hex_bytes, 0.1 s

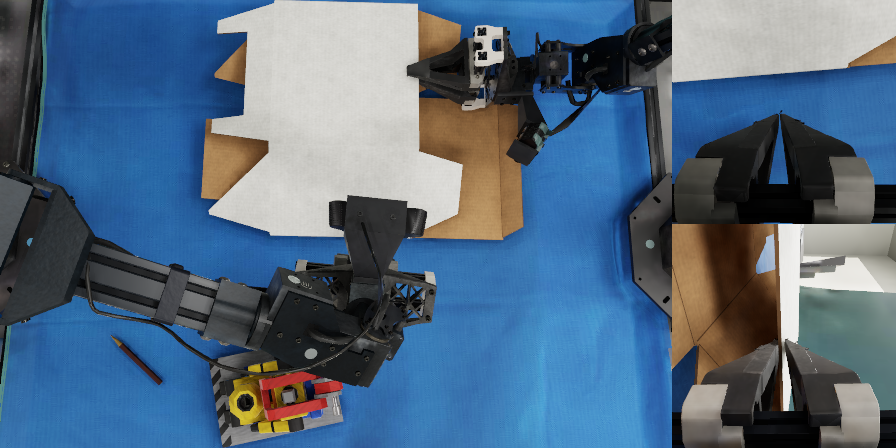R 123 705 346, -99 13 1, -13 -99 -2, 3. L 47 704 98, 6 86 50, 99 -1 -10, 0. Camera 789, 2 98 20, 100 -2 0

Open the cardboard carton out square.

800800800800800800FFF80080C82380A80E7E8FFF
